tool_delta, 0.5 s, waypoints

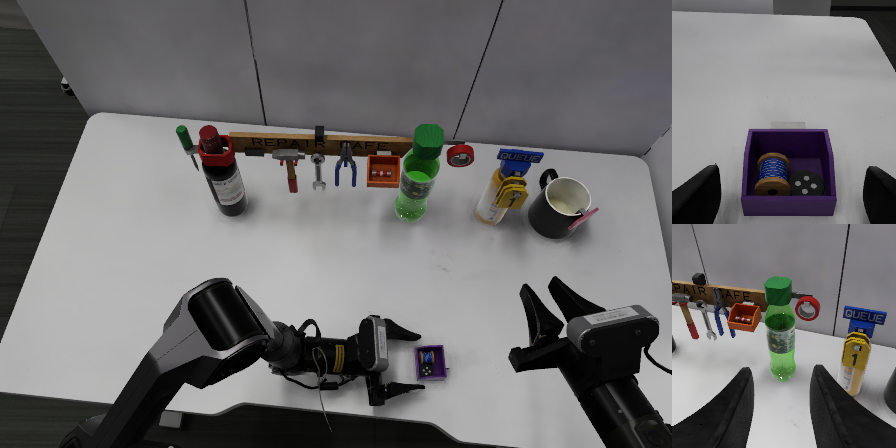R 241 591 214, -25 28 93, 97 4 25, 29. L 130 906 207, 95 32 1, 1 0 -100, 78. Camera 938, 0 89 46, 100 0 0

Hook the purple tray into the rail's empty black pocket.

R500500500500500500499 L495499526500498499501
